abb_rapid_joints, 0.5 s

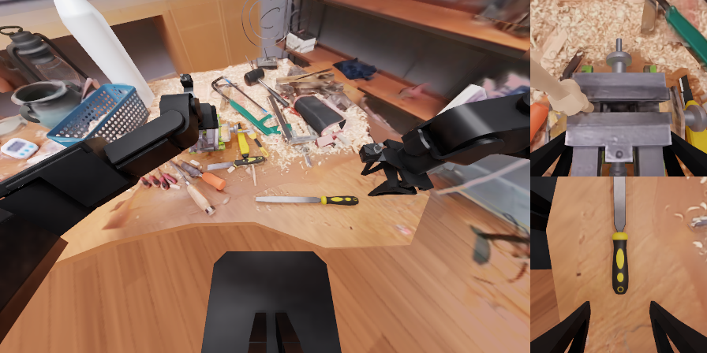R joints -82 68 100 -122 -70 31 59, 395 -223 132, 1 27 -96, 100 -3 1, 54. L joints 46 -37 -59 101 42 61 -67, 638 237 102, 62 11 -78, 15 -99 -2, 74. Torso joints 100. Base. Camera 216 26 465, 51 0 -86, 0 -100 0
T_ROB_R: MoveAbsJ [-82.1,67.5,100.0,-122.1,-69.6,31.3,59.0], vmax, fine, tool0;
T_ROB_R: g_MoveTo 53.9;
T_ROB_L: MoveAbsJ [46.1,-36.6,-59.3,101.1,42.1,60.7,-67.1], vmax, fine, tool0;
T_ROB_L: g_MoveTo 73.9;
Set_torso [100.0];
Set_base [0.0,0.0,0.0];

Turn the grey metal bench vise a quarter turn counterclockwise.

T_ROB_R: g_MoveTo 54.7;
T_ROB_L: MoveAbsJ [46.0,-35.7,-58.8,100.1,42.2,60.4,-66.2], vmax, fine, tool0;
T_ROB_L: g_MoveTo 33.4;
Set_base [0.0,0.0,0.1];
